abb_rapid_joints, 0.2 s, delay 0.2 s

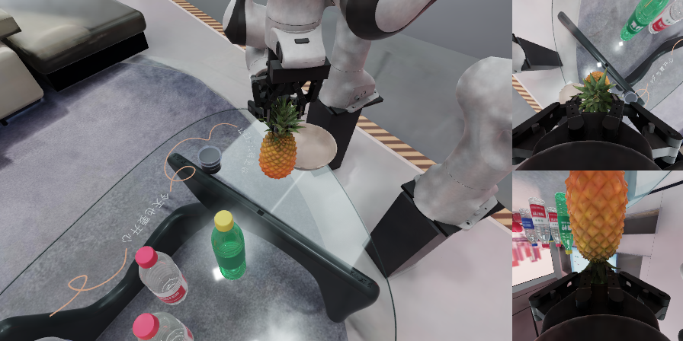R joints -20 1 24 -159 109 97 -26, 387 14 234, 26 97 0, -97 26 0, 21. L joints 20 -24 -48 -138 -20 120 -135, 387 19 271, 1 0 -100, 97 -26 1, 58. Camera 624 417 666, -24 -56 -79, -92 40 0
T_ROB_R: MoveAbsJ [-19.6,0.9,24.4,-159.2,108.5,97.0,-26.3], vmax, fine, tool0;
T_ROB_R: g_MoveTo 21.4;
T_ROB_L: MoveAbsJ [20.5,-23.9,-48.0,-137.9,-20.5,120.1,-134.7], vmax, fine, tool0;
T_ROB_L: g_MoveTo 58.0;

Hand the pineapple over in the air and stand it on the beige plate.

T_ROB_R: g_MoveTo 0.0;
T_ROB_L: MoveAbsJ [20.6,-23.5,-48.0,-137.3,-19.9,119.7,-134.9], vmax, fine, tool0;
T_ROB_L: g_MoveTo 57.8;
